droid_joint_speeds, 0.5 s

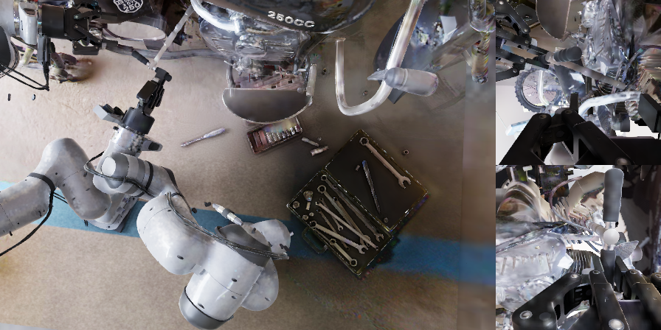R joints 43 -15 34 -145 -97 95 -135, 345 123 438, 98 -10 18, -18 -3 98, 19. L joints -34 -66 45 -143 -18 120 68, 386 254 510, 40 -81 -43, 90 44 0, 68. Camera 76 -234 1447, 13 5 -99, 38 -93 0

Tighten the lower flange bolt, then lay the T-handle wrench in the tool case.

[-0.02, -0.01, -0.03, 0.00, -0.02, 0.03, 0.00, 1.00, 0.00, 0.00, 0.00, 0.00, 0.00, 0.00, 0.00, 0.23]
